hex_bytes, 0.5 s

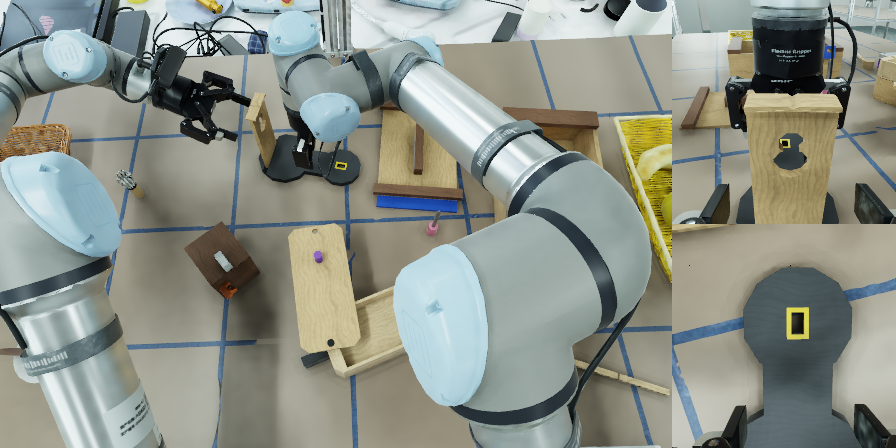R -82 766 517, 0 100 0, -22 0 -98, 74. L -216 695 548, 91 37 -21, -22 0 -98, 84. Camera 817, -4 91 41, 100 4 0

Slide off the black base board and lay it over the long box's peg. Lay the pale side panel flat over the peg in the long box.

7FD7FD8A880080080027D8027FE8AC8008008000AE
